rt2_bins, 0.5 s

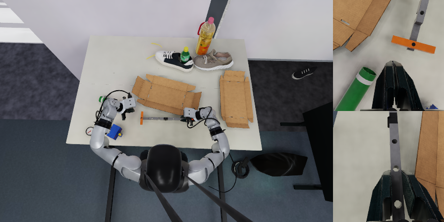R 293 -86 65, -4 76 -65, 100 4 -2, 13. L 311 196 105, 15 -51 -85, -96 -29 1, 0. Camera 14 4 1000, 33 0 -95, 6 -100 2

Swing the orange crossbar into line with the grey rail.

0 129 128 128 128 128 127 255 127 125 121 127 127 129 255
